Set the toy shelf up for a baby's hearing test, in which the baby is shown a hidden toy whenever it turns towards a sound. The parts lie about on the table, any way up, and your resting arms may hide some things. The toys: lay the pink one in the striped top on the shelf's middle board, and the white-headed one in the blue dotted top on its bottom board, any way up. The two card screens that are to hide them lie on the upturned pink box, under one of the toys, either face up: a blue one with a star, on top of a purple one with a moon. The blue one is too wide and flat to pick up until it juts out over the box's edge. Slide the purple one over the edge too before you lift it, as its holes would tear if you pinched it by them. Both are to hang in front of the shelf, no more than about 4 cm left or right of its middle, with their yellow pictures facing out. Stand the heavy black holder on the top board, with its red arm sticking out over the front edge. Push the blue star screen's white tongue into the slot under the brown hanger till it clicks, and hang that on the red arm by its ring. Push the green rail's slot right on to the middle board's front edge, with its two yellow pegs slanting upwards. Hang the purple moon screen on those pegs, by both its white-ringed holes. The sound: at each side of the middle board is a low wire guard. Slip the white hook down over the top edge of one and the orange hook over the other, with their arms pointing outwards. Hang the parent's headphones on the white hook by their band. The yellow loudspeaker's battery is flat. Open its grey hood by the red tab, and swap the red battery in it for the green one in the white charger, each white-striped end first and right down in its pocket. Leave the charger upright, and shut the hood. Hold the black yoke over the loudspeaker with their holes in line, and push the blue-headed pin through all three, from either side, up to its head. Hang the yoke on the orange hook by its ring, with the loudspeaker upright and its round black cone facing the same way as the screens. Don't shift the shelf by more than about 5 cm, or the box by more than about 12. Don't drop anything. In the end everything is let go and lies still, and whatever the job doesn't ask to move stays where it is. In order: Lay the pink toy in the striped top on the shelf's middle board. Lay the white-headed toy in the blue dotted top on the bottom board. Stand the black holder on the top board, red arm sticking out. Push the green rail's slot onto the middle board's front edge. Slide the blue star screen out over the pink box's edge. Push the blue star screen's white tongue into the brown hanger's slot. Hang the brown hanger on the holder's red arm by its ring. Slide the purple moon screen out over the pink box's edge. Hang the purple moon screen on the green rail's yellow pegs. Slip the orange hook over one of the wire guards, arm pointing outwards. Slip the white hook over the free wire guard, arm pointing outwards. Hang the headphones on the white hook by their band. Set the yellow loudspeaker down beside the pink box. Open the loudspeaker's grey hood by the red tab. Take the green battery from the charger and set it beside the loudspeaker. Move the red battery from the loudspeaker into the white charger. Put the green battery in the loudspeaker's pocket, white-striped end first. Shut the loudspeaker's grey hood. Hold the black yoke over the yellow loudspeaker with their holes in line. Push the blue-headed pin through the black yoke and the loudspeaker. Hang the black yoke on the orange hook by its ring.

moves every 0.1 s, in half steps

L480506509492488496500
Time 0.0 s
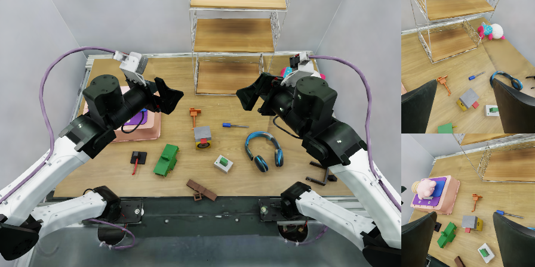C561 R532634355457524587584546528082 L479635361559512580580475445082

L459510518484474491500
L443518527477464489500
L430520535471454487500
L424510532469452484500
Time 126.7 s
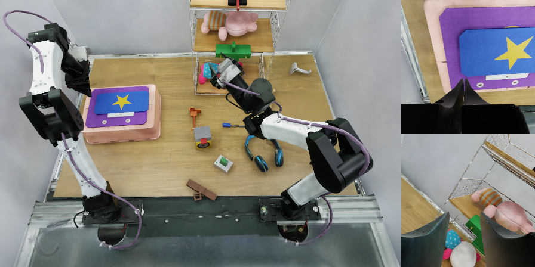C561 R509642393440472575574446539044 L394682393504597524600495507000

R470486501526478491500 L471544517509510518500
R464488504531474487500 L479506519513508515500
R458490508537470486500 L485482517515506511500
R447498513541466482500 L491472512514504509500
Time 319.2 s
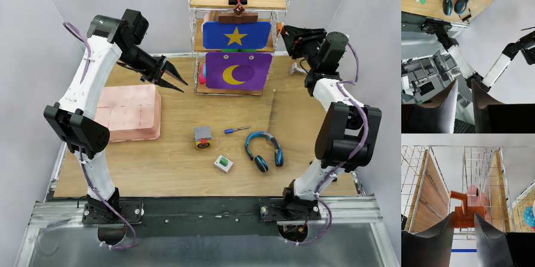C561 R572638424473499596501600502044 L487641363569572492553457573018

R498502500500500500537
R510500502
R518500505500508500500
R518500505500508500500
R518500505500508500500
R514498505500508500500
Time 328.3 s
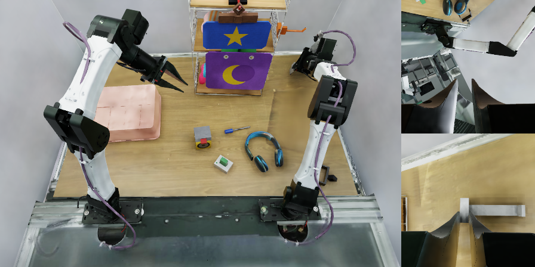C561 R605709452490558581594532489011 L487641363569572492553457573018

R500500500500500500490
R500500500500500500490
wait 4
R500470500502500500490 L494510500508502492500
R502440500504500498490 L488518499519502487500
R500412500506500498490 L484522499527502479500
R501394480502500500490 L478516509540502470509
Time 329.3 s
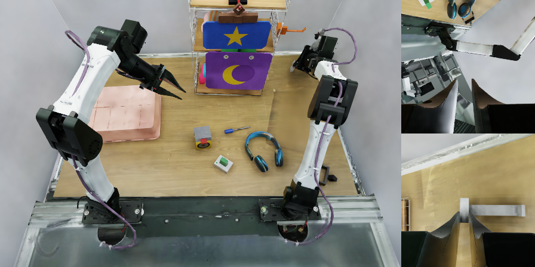C561 R606706453490557582594532489011 L485648361570571493552456573019

R500382458 L477514517548504462509
R500386454 L483510521544506468507
R491380441 L487510523544508470500
R484396425 L489508523544510470500
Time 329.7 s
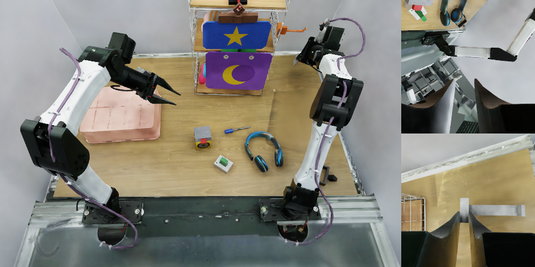C561 R605693450491555583594531490011 L481653362577563504546440565027

R481420407494500504490 L485514515544510470500
R473428407494496504490 L483516517544510470500
R466426408496494502490 L487512519546510470500
R459428406496492502490 L489514521545510472500
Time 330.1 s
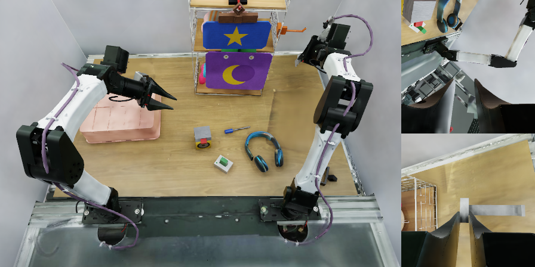C561 R601684439490556582594532489011 L478659363583554511540428556027

R466446426496492502490 L493502520537510478500
R462448426498482500490 L499504526539510478500
R458452420498472500490 L504508534541510476500
R450462409494464500490 L506522534539510476500
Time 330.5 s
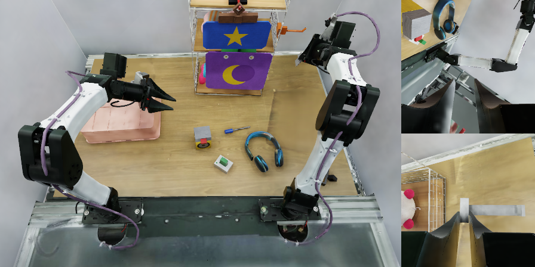C561 R597676432486556582595532494012 L478663365587546515535418545027

R437454405496458498490 L516520545541512478500
R435446405498456498490 L527512555545512478500
R429450400498454498490 L537512564547512476500
R425454400496452498490 L530510544535510482500
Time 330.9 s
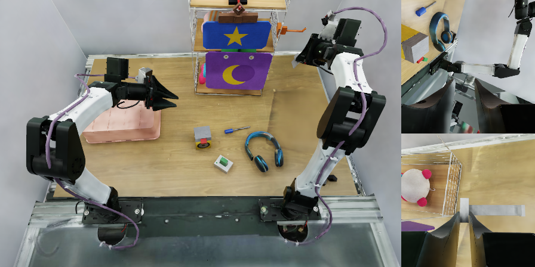C561 R590668422474555579595530511012 L480667373591536521530409529027

R421462398496452498490 L521500527525510485500
R417466396496452500490 L513490513517508489500
R434480413494464502490 L510490504510508492500
R428480414496462502490 L508496502506506494500
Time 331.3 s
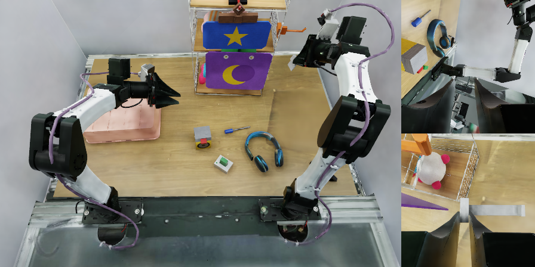C561 R584663414463555575593528524012 L481666375592532523527406522027

R422482414496460502490 L508498500502506494500
R411480404496456502490 L506500500502506496500
R426482416496464504490 L506502500
R422478416498462504490
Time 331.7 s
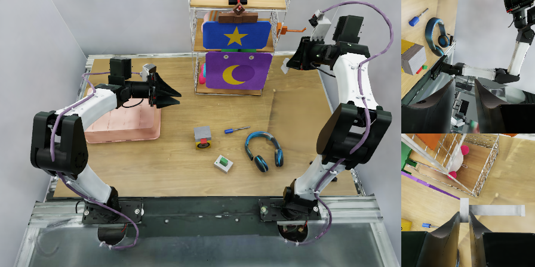C561 R575659406454556569589527538012 L482666375593530521526406521027

R422480414498462504490
R410484406496458504490 L500496500
R424488416496464506490 L500496502
R422486414496464506490 L500496502
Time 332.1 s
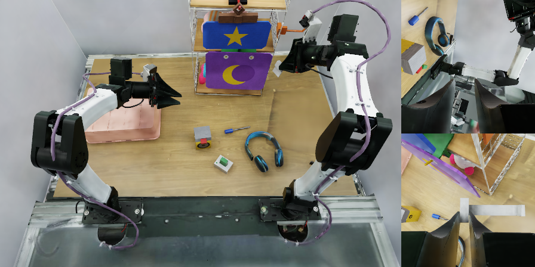C561 R566655399445555563583526550012 L482667375593530520526406521027

R422488412498462506490
R410490406496458506490
R424492416496464506490
R424492416498464508490
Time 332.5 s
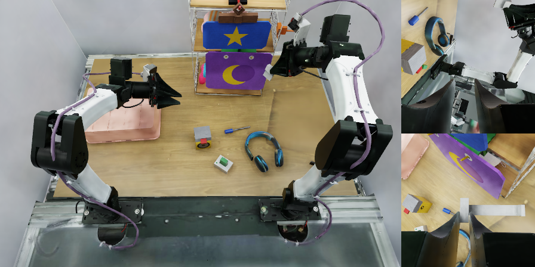C561 R556652391436554555574525563012 L482667375593530520526406521027

R424494416498464508490
R410496408496460508490
R426494420496466508490
R426496420498466508490
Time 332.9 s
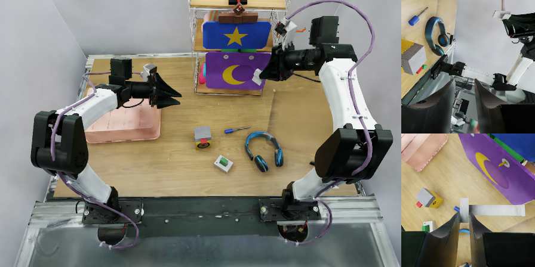C561 R547651385429553546565524572012 L482667375593530520526406521027

R426500420498464508490
R412502414496460508490
R428500422496466508490
R430502424498466510490
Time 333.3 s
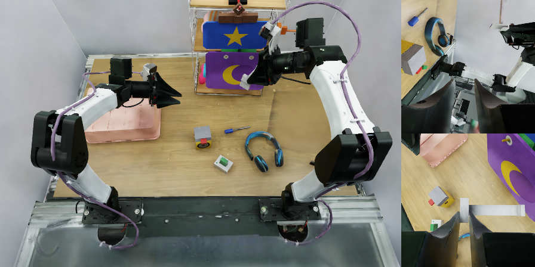C561 R535650378422551536553523582012 L482666375593530520526405520027

R430506424498466510490
R416508422498460510490
R429504434500466510490
R433510445500466510490
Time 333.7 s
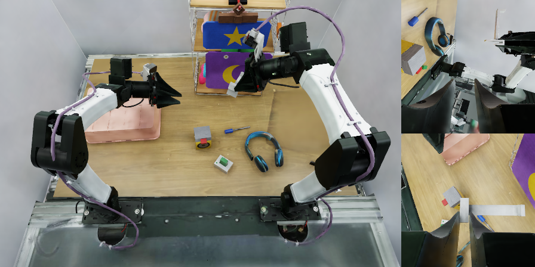C561 R524651371417550524540525588012 L482666375593530520526405520027

R432522451500466510490
R418530450500462510490
R430530455496466510490
R432534461498466510490
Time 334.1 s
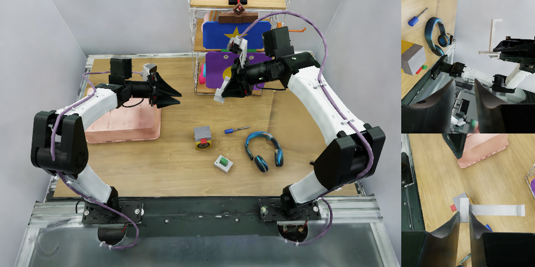C561 R515652367413548514528524593012 L482666375593530520526405520027

R434534465498466510490
R426534460499462512490
R436530459500466510490
R448528463499470512490
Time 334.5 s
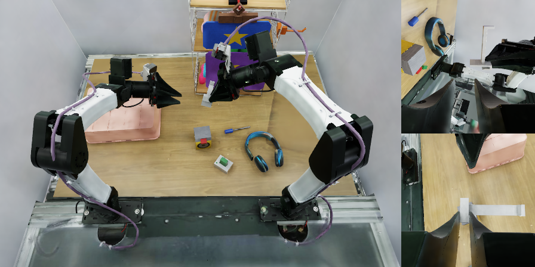C561 R504656365411545503514523596012 L482666375593530520526405520027

R459524470500474510490
R461524470500474510490
R465526470498476510490
R471522473498478508490
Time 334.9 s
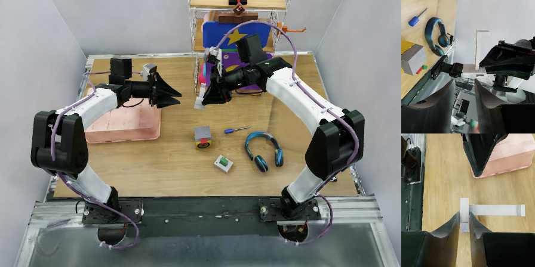C561 R499658364410543497507521597012 L482666375593530520526406520027

R477516473498480508490
R479518471498482508490
R479516471498482508490
R481514471498482508490
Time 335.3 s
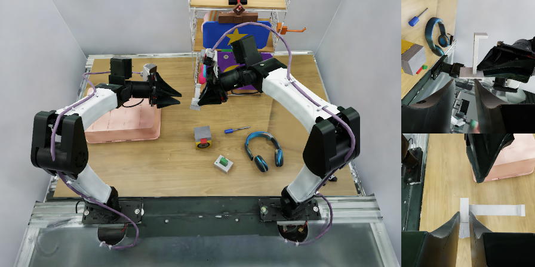C561 R496659364409541494502519598012 L482666375593530520526406520027

R483518471496482506490
R489520471494484504490
R495516474492486504490
R499510474494488504490
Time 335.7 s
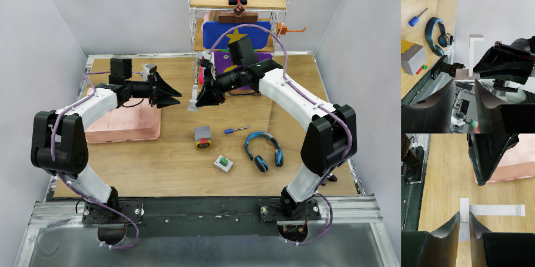C561 R494661363409540492499519598012 L482666375593530520526406520027

R499506474494490504490
R499506474494490504490
R499506474494490504490
R501506474494490504490
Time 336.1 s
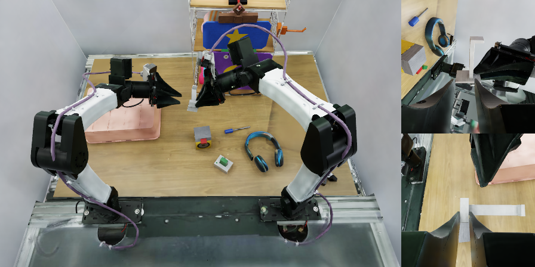C561 R494660362408539490497519598012 L482666375593530520526406520027

R501508478494494502490
R503508482494496500490
R502504490
R502498494
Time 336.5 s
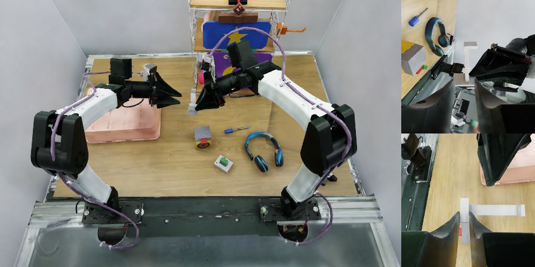C561 R494662360409538486494521598012 L482666375593530520526406520027

R504498496
R504498498
hold
hold
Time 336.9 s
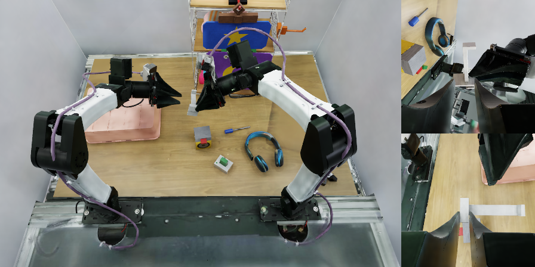C561 R494662360409538486494522597012 L482666375593530520526406520027

R502496500
R502496502
R502496502
R502496502
R500496502
R500496502
R500496502 L514504497
L530506495498496500500
L542510494
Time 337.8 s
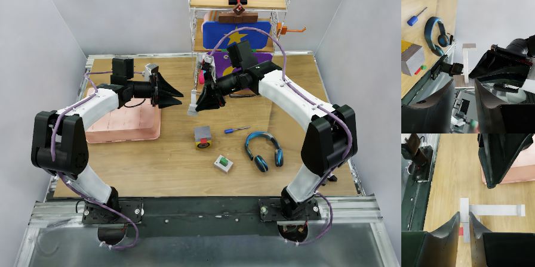C561 R494661360409538486494522597012 L484666375593530520526406520027

L544514496
L528520499496494500500
L522526501494492502500
L518526503494494502500
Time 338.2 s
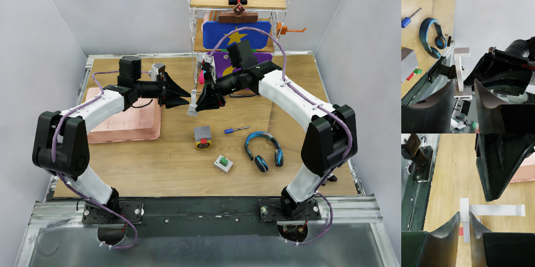C561 R494661360409538486494522597012 L490665374593530520526405519027

L520528501494494502500
L514528501494496500500
L514530501494496500500
L514530501494496500500
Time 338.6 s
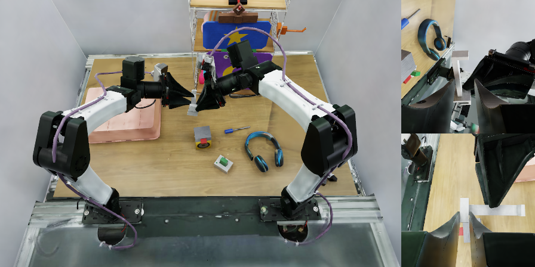C561 R494661360409538486494521597012 L493665374593530521526405519027

L518530501
L520530501
L516530503
L510530502
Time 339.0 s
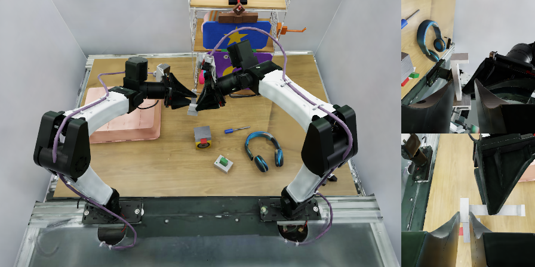C561 R494661360409538486494521598012 L495665373593531522527406519027

L506530502
L504530502
L504530502
L504530502
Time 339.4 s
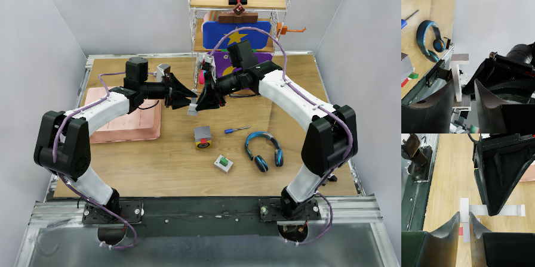C561 R494661360409538486494521598012 L495666373593530522526405520027

L504530502
L500524502
L498514500
hold
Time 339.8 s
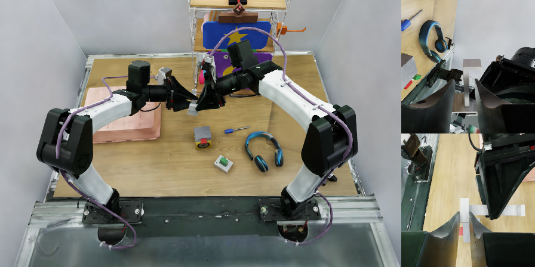C561 R494661360409538486494521598012 L496669374593531522526406522027

hold
hold
L498500500500500500473
L498500500500500500473
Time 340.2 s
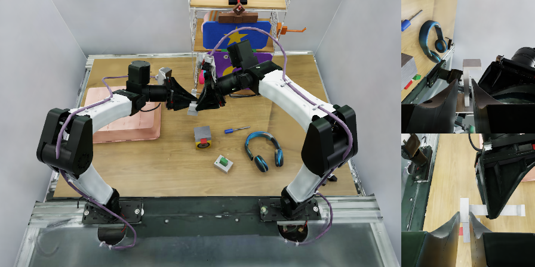C561 R494661360409538486494521597012 L496669374593530521526406521012

L498500500500500500483
L498504498500500502494
L500504498500500502494
L500504498500500502494
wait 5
R500498502502500500514
R500498502502500500514
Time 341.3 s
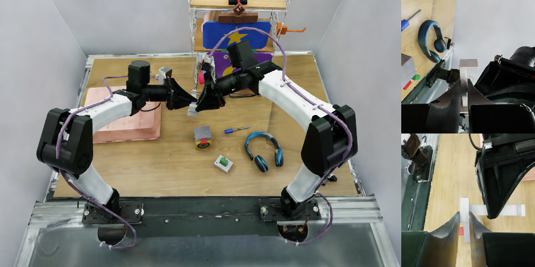C561 R494661360409539486494522597017 L496669374593530522526406521007

R500498502502500500513
L500496500
L502490500
L502488500
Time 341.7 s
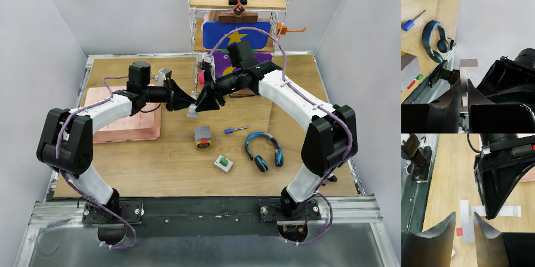C561 R494661360409538487494521598024 L496671373592532522527406522007

L502488500
L502488500
R502504498 L502488500
R502504498 L502488500
R502504496 L502488502
R500504496 L502490500
R500504496 L502490500
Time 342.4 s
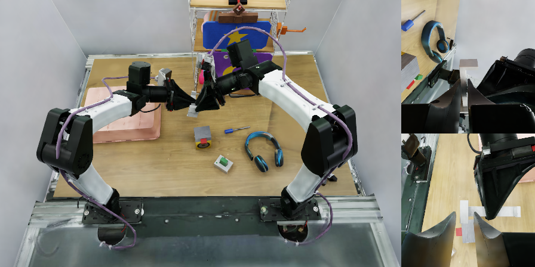C561 R494661360409538487494520598024 L496670373592532522527406522007

R502504498 L500492500
R502504498 L500494500
L500494500
L500496500
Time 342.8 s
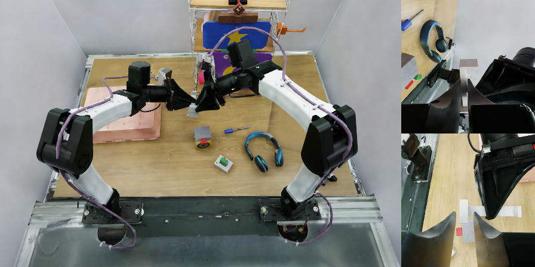C561 R494661360409539487494521598024 L496670373593531521526406522007

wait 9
R510496502
R518490505
R524486505
R526478507
R524470509 L493474520506488498494
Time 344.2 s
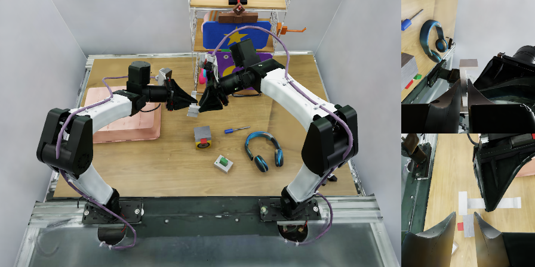C561 R497661360410541487496523597024 L496670373593531521526406522007

R522468505504498506500 L486452539510478498494
R520468503502496506500 L479436553514470497494
R524466501502496506500 L470432577514458497494
R528458501502494506500 L462442590510450498494
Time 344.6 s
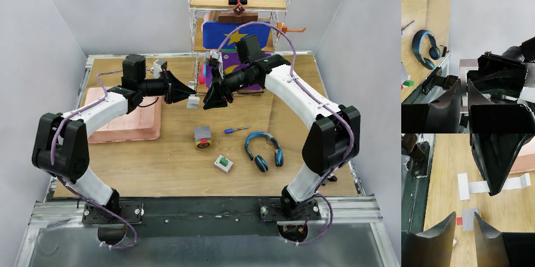C561 R501659362410542489498522598024 L494661378591527532522404518007

R524462501502494506500 L462462588504454500494
R538484496500498498500 L460462588502454500494
R548508492496504490500 L458456588504454500494
R561524489497508484500 L456452588504454500494
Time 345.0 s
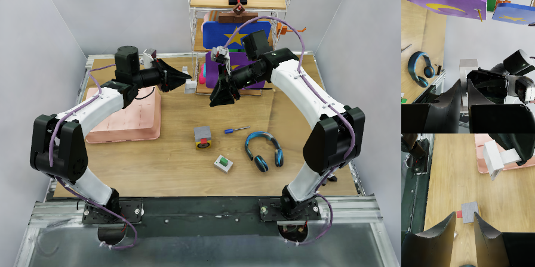C561 R507657362411544490500522598024 L490653389584525549519403518007

R568536493497512476500 L451452592502452500494
R572546494497514472500 L449456594500452500494
R571550491497514470500 L449466592498454502494
R572554492498514468506 L448468590496454502494
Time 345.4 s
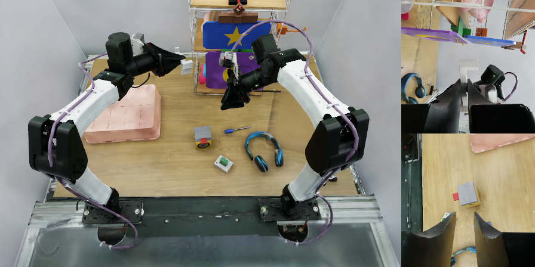C561 R516664363416554495509524597025 L485641399574520564515402514007

R572554494498514468506 L447474592496454502494
R574554494498514466505 L447478594494452500494
R554538495499510476500 L456502578490462502494
R558542493499512474500 L458504578490460502494
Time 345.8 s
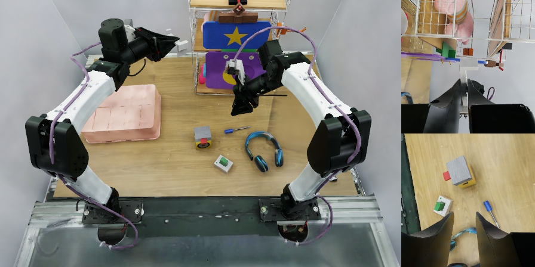C561 R524672363425566499519524595030 L480632408564517575512401512007

R564544493497514472500 L456498582492458500494
R568548495497514470500 L456492586494456500494
R576552498498516468500 L456486590496452500494
R578558498498516466500 L456488590498450500494
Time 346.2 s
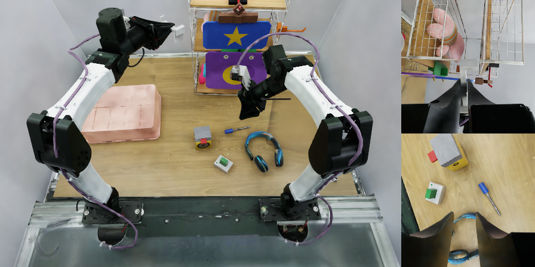C561 R533679363435576502529523593030 L476625416551514585509401511007

R574556496496516468500 L458498584496452500494
R576554498498516466500 L464508582496450498494
R578554502500516464500 L468514581496450498494
R574552504502516466500 L476518573496452498494
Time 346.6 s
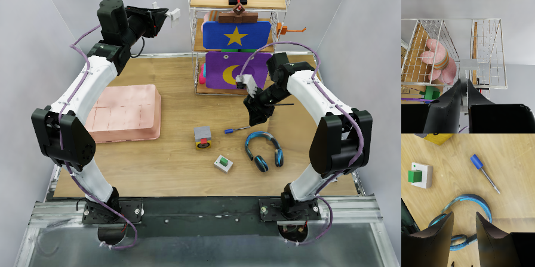C561 R543688362448585503540521589030 L471619426534511593506401509007

R576554506502516466500 L483526567498452498494
R578556508500518466500 L485532563500450498494
R574554510500518466500 L487534559500452498494
R576552510500518466500 L493540554504452498494
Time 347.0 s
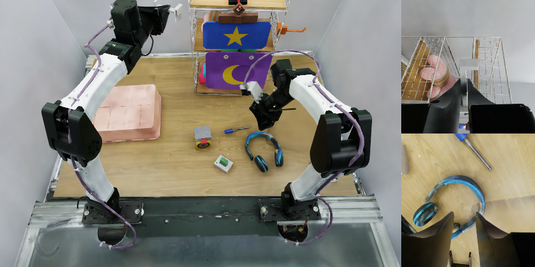C561 R553695362462592505548515586030 L472622431518511598506401510007

R570548509502518468500 L494540548506454498494
R564546507499518472500 L494540540506458496494
R556542507499516476500 L492542536506462496494
R542532506499512482500 L488542531502468498494
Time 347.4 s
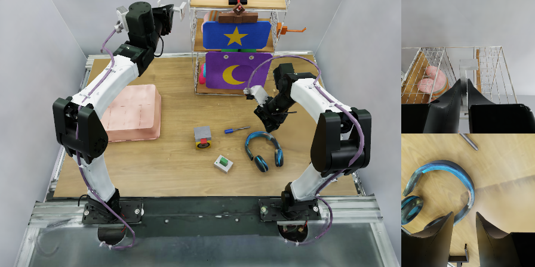C561 R561700362474596508555508583030 L474623434504507600504400507007

R528524505501510488500 L491548528502470498494
R516518503498508492500 L497552522500474498494
R510516500498506496500 L503554520500476498494
R508514500498506498500 L505562518500478498494
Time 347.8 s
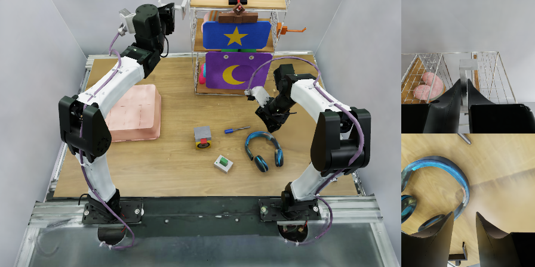C561 R563702363478597509556505583030 L475622435496503600502400503007

R506512500498506498500 L503568518498478500494
R506512498 L503572520496478500494
R504508498 L503572518496478500494
R502504498 L501566516494482502494
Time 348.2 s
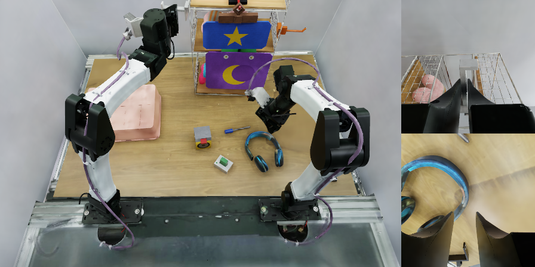C561 R564703363479597508558505581030 L476624436490501600501400501007

L495562516494486502494
L491560516494488502494
L491558516492490504494
L493562516492490504494
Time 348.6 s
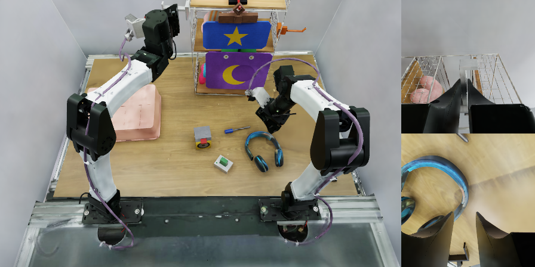C561 R564703363479597509558505581030 L476624436488500599500400500007

L493564516490490504494
L495560514490492504494
L498544510492494504494
L498516504
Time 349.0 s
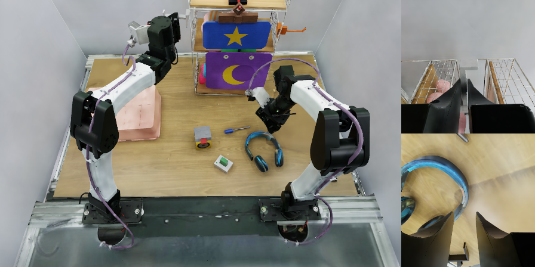C561 R564703363479597509558505581030 L476633438484504599503400505007

L498494498
L500488496
L502488496
L502488496
L502488496
L502488496
L502488496
L500488498
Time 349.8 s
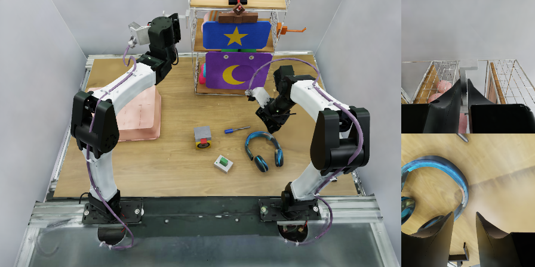C561 R564703363479597509558505581030 L476634438484505599503400505007

L500488498
L498488498
L498490498
L506488496
L512486495504502498494
L518484491
L522482491504500496494
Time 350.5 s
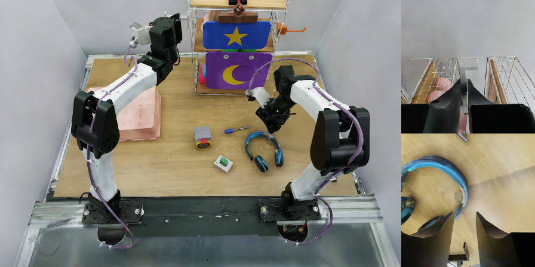C561 R564703363479597509558505581030 L478633437485504599503400505007

L520480491504500496494
L518480493506498494494
L512480497506498496494
L512480499504500496494
